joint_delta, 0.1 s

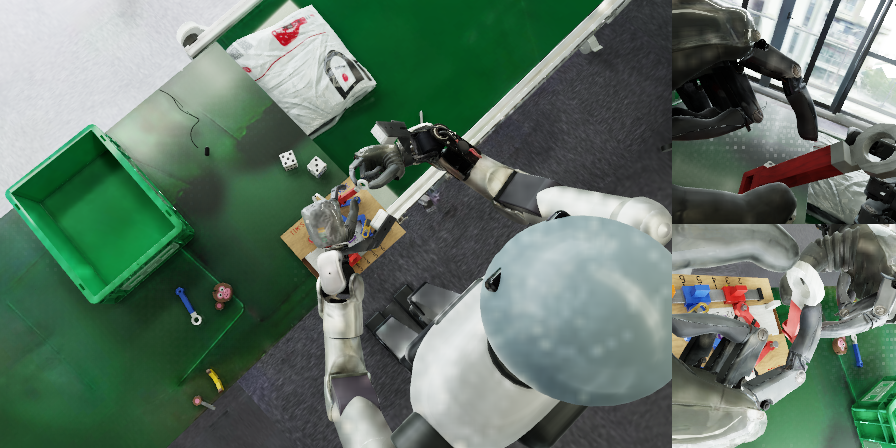R joints -32 -4 15 -69 -30 49 23, 405 -58 275, -47 87 15, 83 49 -26, 25, tips 91 101 104, 39 140 134, 15 103 70, -4 109 76, -20 105 68. L joints -22 -1 -39 -88 -53 4 7, 413 -17 246, 38 -71 -59, -81 6 -59, 31, tips 95 -105 96, 41 -145 134, 15 -102 70, -3 -112 70, -17 -107 70. Camera 246 168 1236, 14 -12 -98, -68 -73 -1

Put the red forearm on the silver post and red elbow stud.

R500500500500500500500475t500499500i500500500 L496493498516497508497498m500500500
